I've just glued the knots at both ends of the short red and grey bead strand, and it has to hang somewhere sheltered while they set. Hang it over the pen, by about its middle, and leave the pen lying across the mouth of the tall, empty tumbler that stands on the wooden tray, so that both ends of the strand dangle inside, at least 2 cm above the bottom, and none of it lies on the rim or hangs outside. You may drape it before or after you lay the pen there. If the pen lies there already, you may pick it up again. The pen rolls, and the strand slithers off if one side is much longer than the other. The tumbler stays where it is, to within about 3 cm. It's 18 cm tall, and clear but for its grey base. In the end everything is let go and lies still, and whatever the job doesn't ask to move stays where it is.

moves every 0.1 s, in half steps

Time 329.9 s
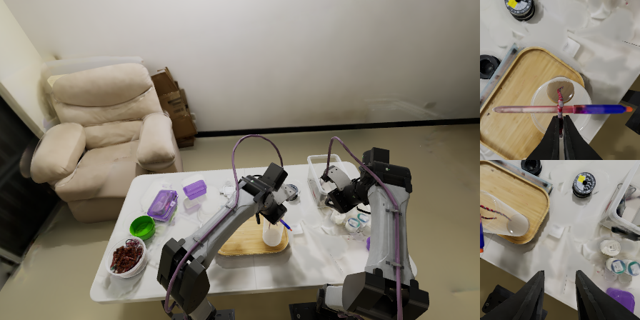C546 R566653346472588538584503554028 L524669344533591524563498422003

L496526494494502506500
L498518496496502504500
L500510498
L500504498
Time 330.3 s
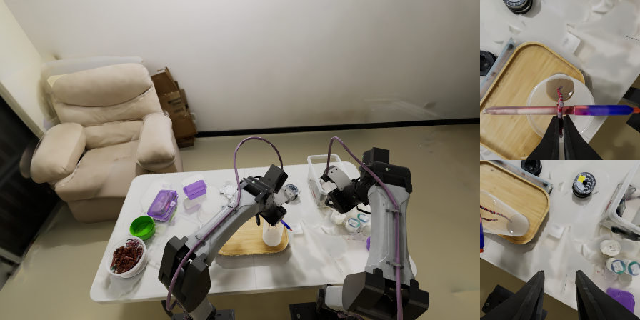C546 R566653346472588538584503554028 L524672344532592522563497422003

hold
hold
hold
hold
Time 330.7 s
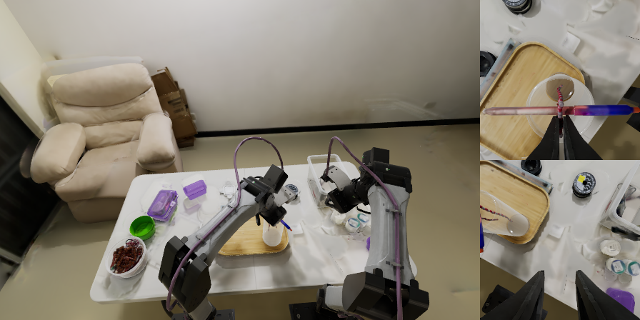C546 R566653346472588538584503554028 L524672344532592522563497422003

L500500500500500500523
L500500500500500500523
L500500500500498500514
hold
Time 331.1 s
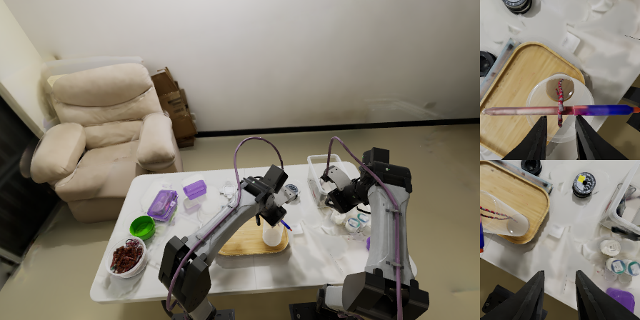C546 R566653346472588538584503554028 L524672344532592522562497422025

hold
hold
L496480500502498496500
L494462498504498494500
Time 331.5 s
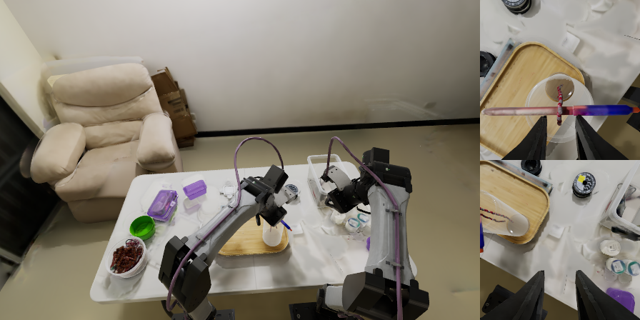C546 R566653346472588538584503554028 L524672344532592522562497422025

L489432491509500489500
L481402485513500485500
L477382480515500481500
L473378478515500479500
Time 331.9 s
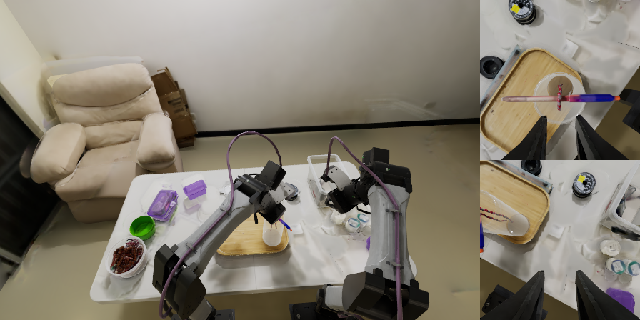C546 R566653346472588538584503554028 L522662343536589528563499422025

L477416480509500485500
L485454485503502492500
L491478487
L495482492
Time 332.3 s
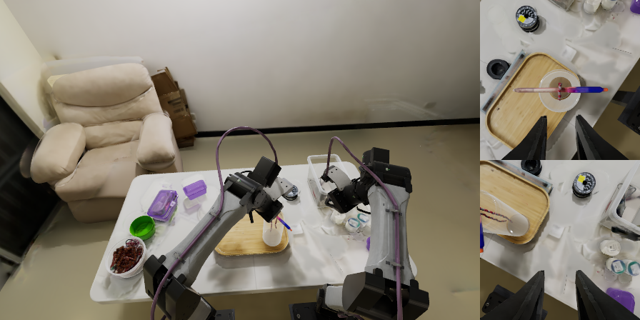C546 R566653346472588538584503554028 L520656341539587529563498422025

L496480496
L496478498
L498480498
L498488498
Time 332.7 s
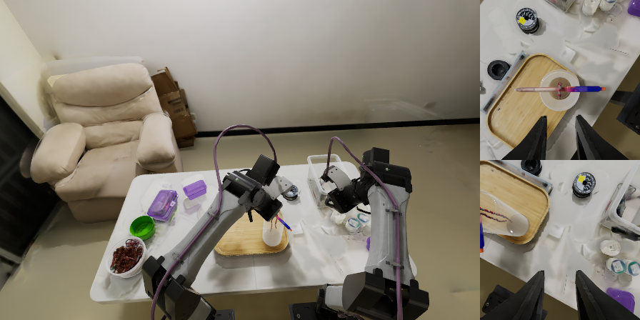C546 R566653346472588538584503554028 L520654341540587529562498422025

L498494496
L498496498
L498496498
L498496500
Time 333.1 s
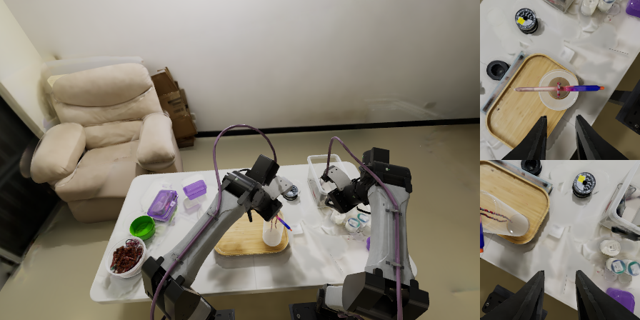C546 R566653346472588538584503554028 L520654340541587529562497422025

hold
hold
hold
hold
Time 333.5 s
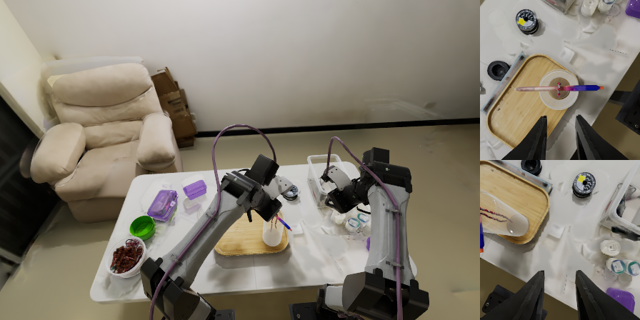C546 R566653346472588538584503554028 L520653340541586529562497422025

hold
hold
hold
hold
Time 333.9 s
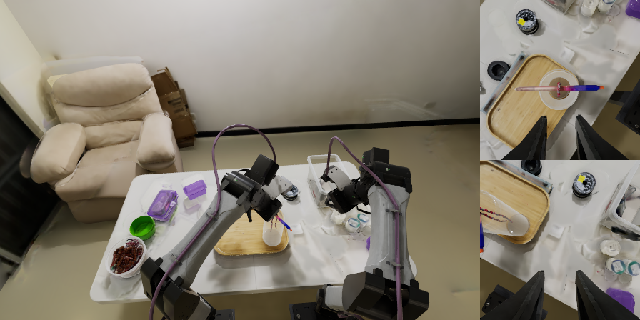C546 R566653346472588538584503554028 L520653340541586529562497422025

hold
hold
hold
hold
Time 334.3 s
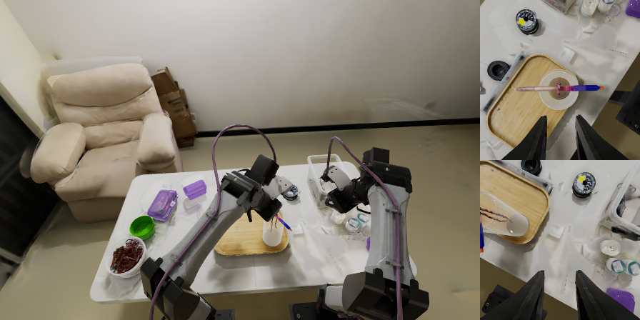C546 R566653346472588538584503554028 L520653340541586529562497422025

hold
hold
hold
hold
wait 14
done
